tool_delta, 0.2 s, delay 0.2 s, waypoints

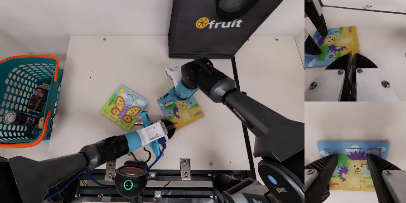R 99 567 174, -5 100 1, 90 4 43, 62. L 69 564 58, 81 50 31, 35 2 -94, 4. Camera 585, -1 96 28, 100 1 0

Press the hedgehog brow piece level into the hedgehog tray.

R501503482499505499499 L470501500500490498499
